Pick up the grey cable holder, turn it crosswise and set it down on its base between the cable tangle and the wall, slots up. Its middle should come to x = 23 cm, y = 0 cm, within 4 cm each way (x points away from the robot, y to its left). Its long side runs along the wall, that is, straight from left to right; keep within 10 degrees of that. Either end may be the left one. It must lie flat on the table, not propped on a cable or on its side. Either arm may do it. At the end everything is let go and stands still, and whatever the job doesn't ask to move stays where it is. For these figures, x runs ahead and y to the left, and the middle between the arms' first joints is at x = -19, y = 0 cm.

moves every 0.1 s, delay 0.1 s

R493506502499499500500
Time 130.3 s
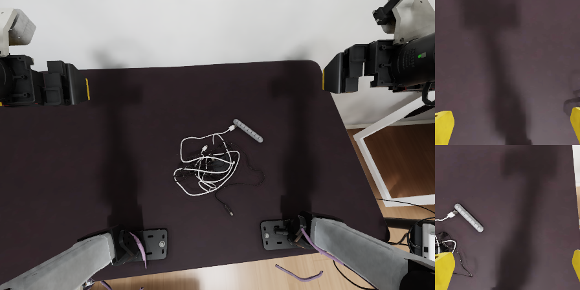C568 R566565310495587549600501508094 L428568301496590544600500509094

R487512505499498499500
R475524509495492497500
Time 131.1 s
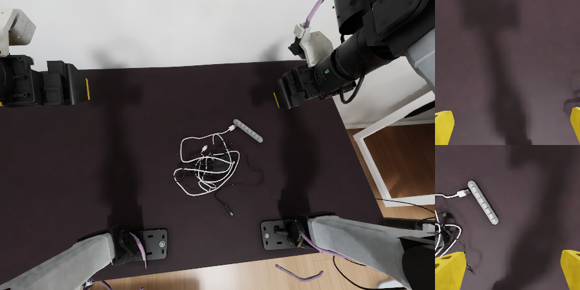C568 R547586316491596528593498536072 L428568301496590544600500509094

R465559512486473491487
R469561510486473491490
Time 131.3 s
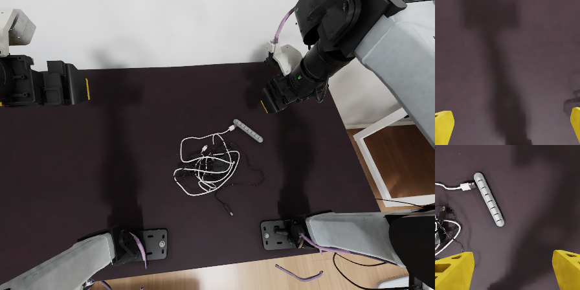C568 R541596318493598518588498548059 L428568301496590544600500509094

R472563509486472491500
R479559506488476493500
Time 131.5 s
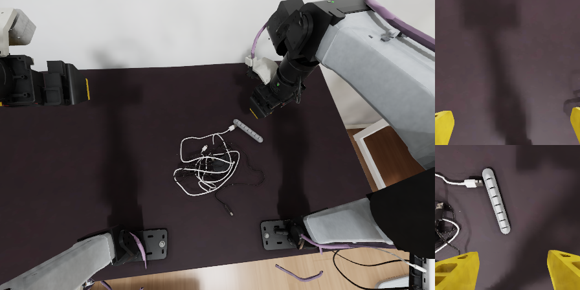C568 R535606320495599509580498560053 L428568301496590544600500509094

R484554503490480494500
R491542500494487496500
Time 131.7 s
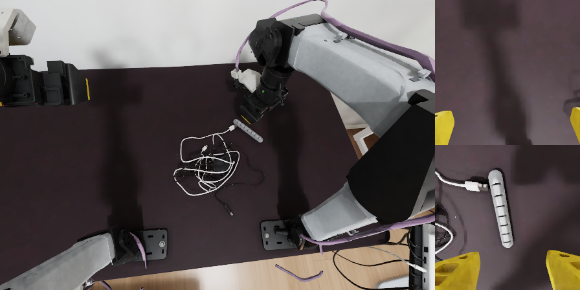C568 R532616322498600503573500568053 L428568301496590544600500509094

R495533499497492498500
R497520498498495499500
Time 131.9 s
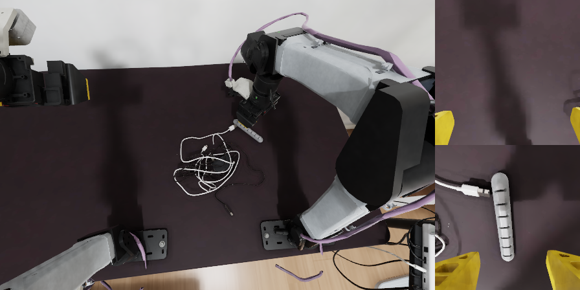C568 R530622322500600500569500572053 L428568301496590544600500509094

R498511498499496499500
R498506497498497499500
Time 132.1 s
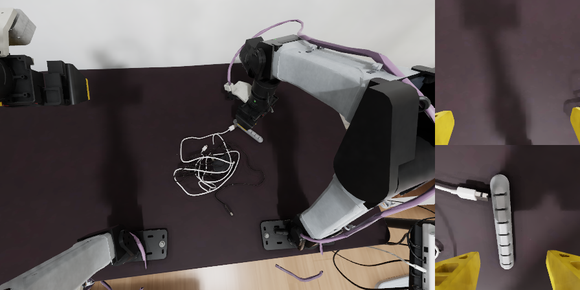C568 R530625323500600500568500573053 L428568301496590544600500509094

R499505494497497499500
R499505492496498499500
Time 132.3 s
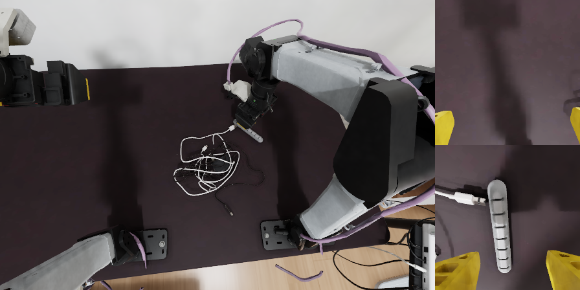C568 R530625324499600502568499574053 L428568301496590544600500509094

R499505491496498499500
R500505491496498499500
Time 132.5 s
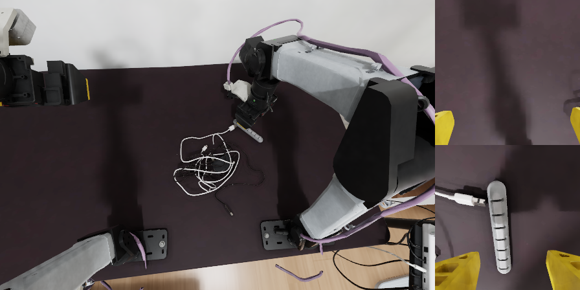C568 R530625324499600502568499574053 L428568301496590544600500509094

R500505491496498499500
R499504491496498499500
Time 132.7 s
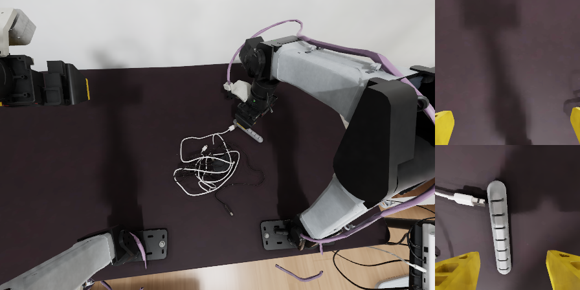C568 R530625324499600502568499574053 L428568301496590544600500509094

R499503492496498499500
R499503491496498499500
R500503491496498499500
R499503491496498499500
R499511489496497499500
R499519486496497499500
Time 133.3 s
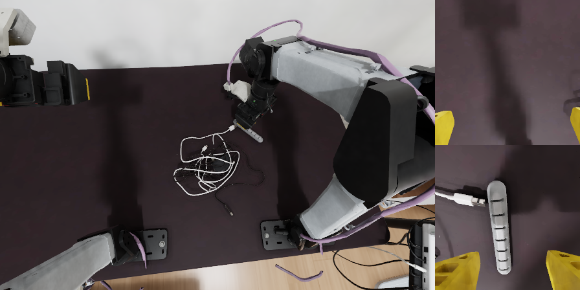C568 R530626324499600502568499574053 L428568301496590544600500509094

R499525484496497499500
R498525486497497499500
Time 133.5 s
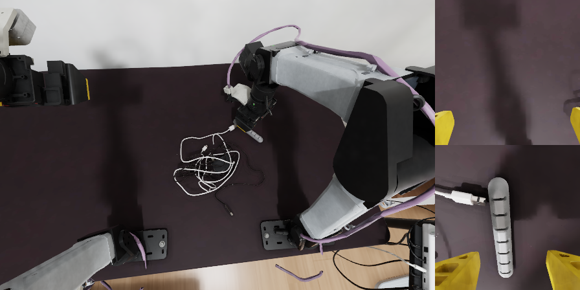C568 R530629322500600501567500574053 L428568301496590544600500509094

R497522491498497499500
R497521494498497500500
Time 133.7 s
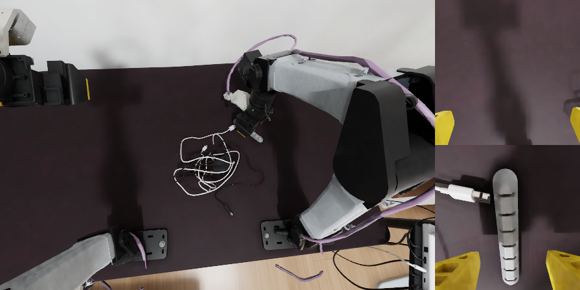C568 R531632320500600500567500574053 L428568301496590544600500509094

R498520495
R499520494497498499500
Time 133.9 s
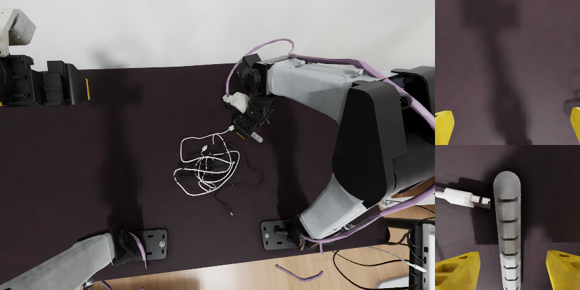C568 R530635320500600501567500575053 L428568301496590544600500509094

R499516493497498499500
R499514493497498499500
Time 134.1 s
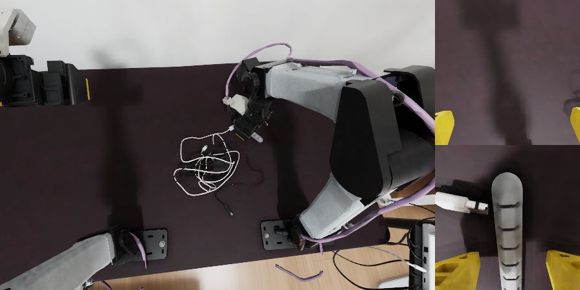C568 R530637320500600501566500575053 L428568301496590544600500509094

R499510493497498499494
R499508493497498499494
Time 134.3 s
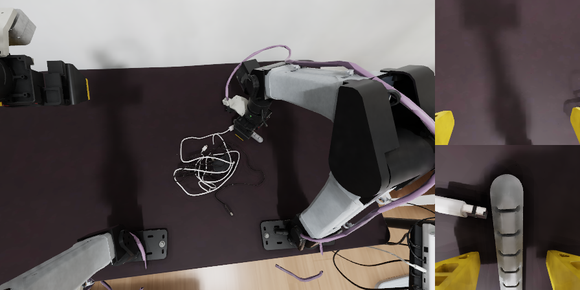C568 R530638320499600501566500575051 L428568301496590544600500509094

R500508492496498499488
R500508493497498499488
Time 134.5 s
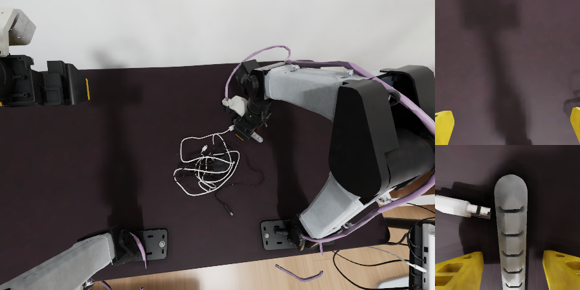C568 R530638320499600501566500575045 L428568301496590544600500509094

R501508493497498498488
R501508493497499498488
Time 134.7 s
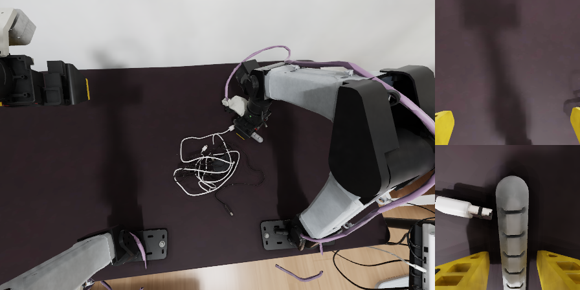C568 R529638320498600501566501575036 L428568301496590544600500509094

R502508492496499498488
R502508492496499498488
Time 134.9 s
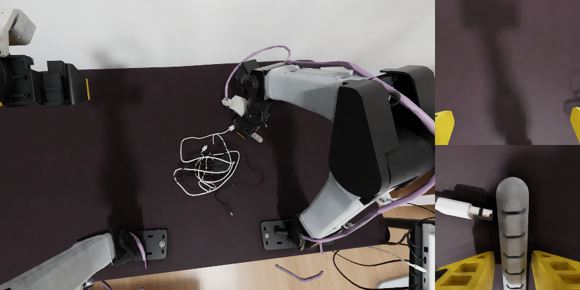C568 R529638320498600501566501575027 L428568301496590544600500509094

R502508492496499498488
R502508492496499498489
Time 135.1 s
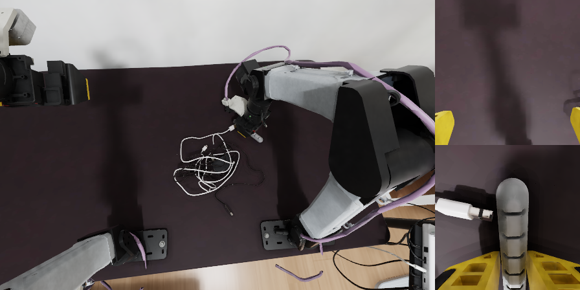C568 R529638320498600501566501575019 L428568301496590544600500509094

R502508492496499498490
R502508492496499498494
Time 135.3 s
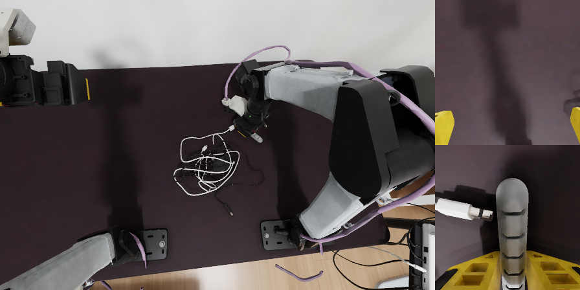C568 R529638320498600501566501575018 L428568301496590544600500509094

R502508492496499498494
R502501493496499498494
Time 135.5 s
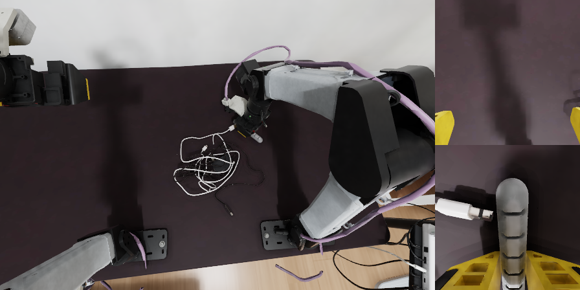C568 R529638320498600501566501575018 L428568301496590544600500509094

R502493495496499498504
R500483501497499498500
R498473507497499498500
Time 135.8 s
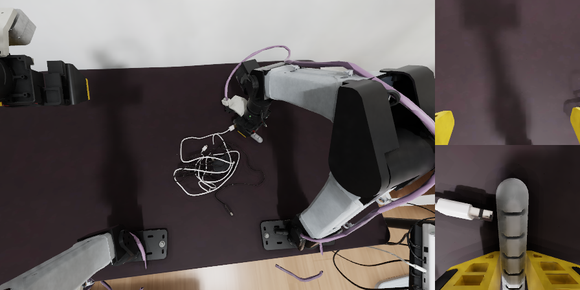C568 R529638320498600500566501575018 L428568301496590544600500509094

R496468511
R495468513
